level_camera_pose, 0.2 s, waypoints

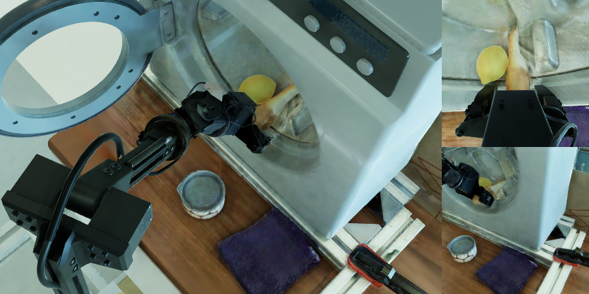R 37 773 407, 47 79 39, 65 -1 -76, 51. Camera 895, 0 90 43, 100 0 0
R509693352547579539565499424051

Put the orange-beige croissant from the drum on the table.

R510694352547579540565500424009
